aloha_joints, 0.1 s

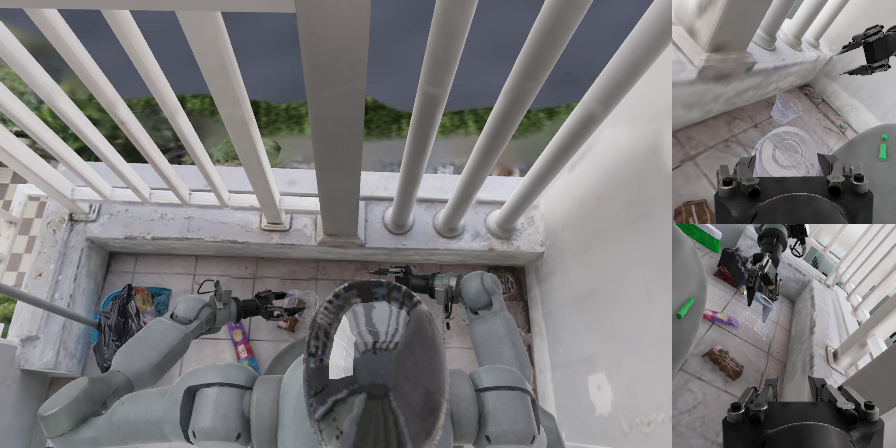R joints -73 63 24 104 -19 27 -61, 335 -44 290, 21 87 -45, 83 8 55, 33. L joints 75 -26 1 -95 -56 8 41, 283 164 224, 23 -83 -51, -66 -51 54, 69. Camera -4 30 1555, 37 2 -93, 1 -100 -1
[1.302, -0.456, 0.025, -1.650, -0.986, 0.143, 0.721, 0.71, -1.279, 1.101, 0.426, 1.823, -0.325, 0.468, -1.073, 0.34]

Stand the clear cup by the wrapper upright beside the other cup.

[1.260, -0.521, 0.021, -1.612, -1.066, 0.161, 0.816, 0.58, -1.329, 1.094, 0.478, 1.802, -0.191, 0.513, -1.064, 0.35]
